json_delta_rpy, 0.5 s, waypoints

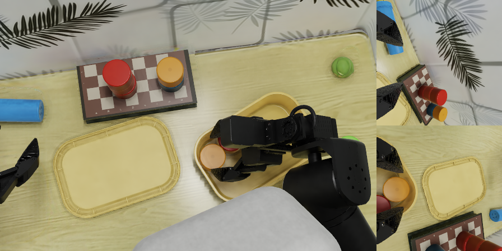R 294 -50 77, 8 57 -82, 99 -14 0, 61. L 364 297 197, 71 -39 -58, -48 -88 0, 65. Camera 147 24 1119, 20 -3 -98, -16 -99 0

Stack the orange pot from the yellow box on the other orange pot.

{"right": {"position": {"x": -1.1, "y": -3.0, "z": -35.5}, "rotation": {"roll": -0.6, "pitch": 0.0, "yaw": 3.0}, "grip": 0.63}, "left": {"position": {"x": 0.0, "y": 0.2, "z": -0.1}, "grip": 0.72}}
